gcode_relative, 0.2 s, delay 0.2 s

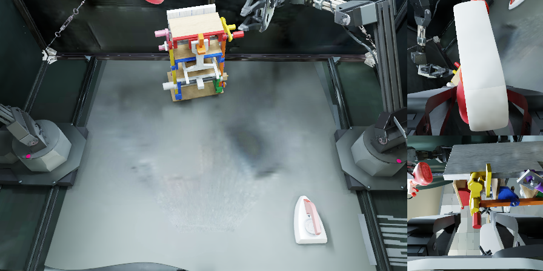R 327 -91 244, -68 73 3, -5 -1 -100, 39. L 159 135 464, 5 -65 -76, -69 53 -50, 46. Camera -428 0 810, 54 2 -84, 2 -100 -1

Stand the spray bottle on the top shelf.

T1 G91 G1 X0.0 Y0.0 Z0.0 A0.0 B0.0 C0.0 S38.9
T2 G91 G1 X8.6 Y-13.0 Z-8.0 A0.7 B3.4 C-0.2 S1.1
